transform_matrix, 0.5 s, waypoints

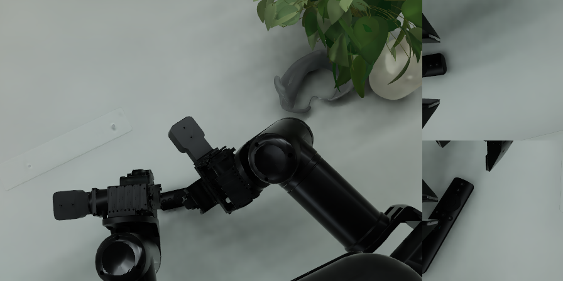R 319 14 51, 8 30 -95, 23 -93 -28, 21. L 353 100 70, 10 -13 -99, 94 -32 13, 67. Camera 194 37 1089, 20 -9 -97, -40 -91 0
right matrix: 0.969 0.234 0.084 0.319 0.200 -0.932 0.302 0.014 0.149 -0.276 -0.950 0.051; gripper: 0.021
left matrix: 0.328 0.940 0.095 0.353 0.940 -0.316 -0.128 0.100 -0.090 0.131 -0.987 0.070; gripper: 0.067

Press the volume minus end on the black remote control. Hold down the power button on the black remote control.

right matrix: 0.978 -0.198 0.060 0.306 -0.206 -0.928 0.311 0.008 -0.006 -0.317 -0.948 0.050; gripper: 0.000
left matrix: 0.203 0.978 -0.046 0.342 0.953 -0.208 -0.219 0.069 -0.224 0.001 -0.975 0.051; gripper: 0.066
